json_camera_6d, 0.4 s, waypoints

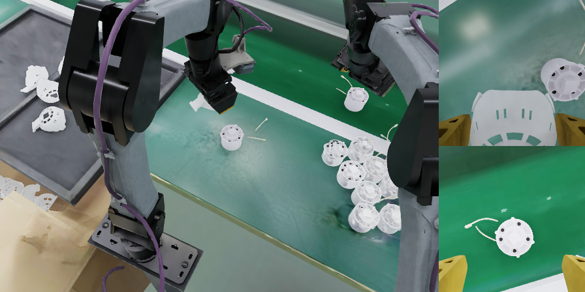R 320 -154 800, 37 18 91, 69 61 -39, 72. L -13 -106 782, 12 50 86, 54 69 -48, 61. Camera 698, 0 -54 -84
{"right": {"position": [0.320, -0.154, 0.800], "rotation": [0.623, -0.776, -0.099, 0.692, 0.606, -0.393], "gripper": 0.072}, "left": {"position": [-0.013, -0.106, 0.782], "rotation": [0.832, -0.521, 0.190, 0.542, 0.690, -0.480], "gripper": 0.061}}

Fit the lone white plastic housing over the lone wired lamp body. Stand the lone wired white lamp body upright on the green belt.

{"right": {"position": [0.322, -0.150, 0.805], "rotation": [0.619, -0.780, -0.094, 0.692, 0.598, -0.404], "gripper": 0.072}, "left": {"position": [0.001, -0.078, 0.771], "rotation": [0.807, -0.513, 0.292, 0.590, 0.678, -0.438], "gripper": 0.055}}
